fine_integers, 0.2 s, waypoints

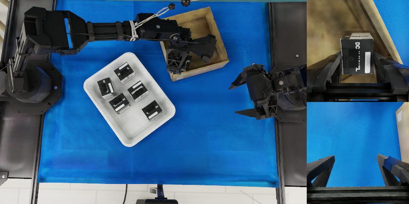R -55 -226 163, -12 56 -82, 98 22 1, 69. L 108 -72 52, -7 -24 -97, -97 24 1, 47. Camera -199 18 877, 18 1 -98, 3 -100 -1
-5472,-22631,16313,-16354,-20498,-5262,6881,10807,-7193,5245,18018,-23080,2246,4682

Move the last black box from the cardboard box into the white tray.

-5473,-22627,16320,-16346,-20494,-5278,6982,10921,-7786,9115,17986,-23011,2425,4204
